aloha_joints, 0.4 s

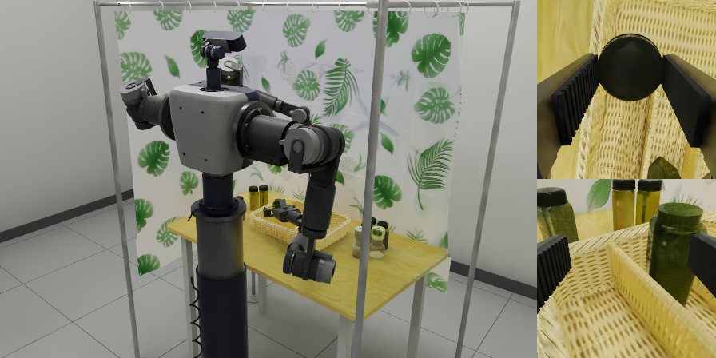R joints -99 92 65 -86 77 33 -91, 426 110 108, 49 85 -22, 87 -50 1, 73. L joints -22 106 -151 62 50 56 18, 562 -39 186, 7 -27 -96, -99 -13 -3, 43. Camera -1031 -1085 928, 72 60 -34, 64 -77 0
[-0.383, 1.850, -2.635, 1.080, 0.865, 0.983, 0.316, 0.57, -1.734, 1.614, 1.128, -1.503, 1.343, 0.581, -1.595, 0.98]

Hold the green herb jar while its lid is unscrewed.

[-0.196, 1.955, -2.571, 0.920, 0.905, 0.893, 0.482, 0.40, -1.735, 1.614, 1.130, -1.499, 1.357, 0.576, -1.601, 1.00]
